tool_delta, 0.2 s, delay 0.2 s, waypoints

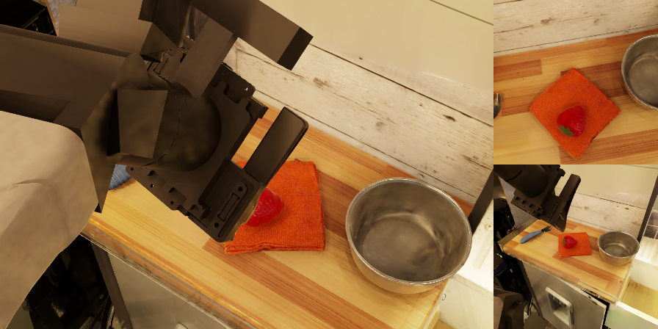R -31 460 314, 40 78 49, 74 4 -67, 74. Camera 605, 0 81 59, 100 0 0

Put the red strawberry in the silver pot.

R479511505492493501500
